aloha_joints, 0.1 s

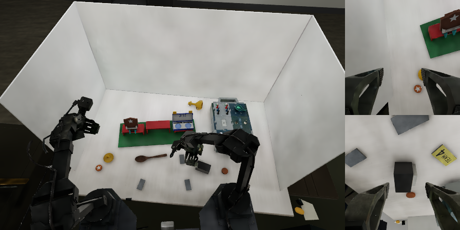R joints 36 13 38 -12 58 -20, 218 -172 77, -14 -32 -94, 91 -41 0, 65. L joints 12 -24 35 -1 51 29, 325 357 292, 46 10 -88, -25 -94 -23, 62. Camera -167 -8 1059, 57 -4 -82, -6 -100 1
[0.210, -0.412, 0.604, -0.017, 0.888, 0.512, 0.93, 0.628, 0.220, 0.655, -0.216, 1.014, -0.344, 0.98]

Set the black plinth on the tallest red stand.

[0.210, -0.412, 0.604, -0.017, 0.888, 0.512, 0.93, 0.629, 0.222, 0.661, -0.219, 1.005, -0.342, 0.99]
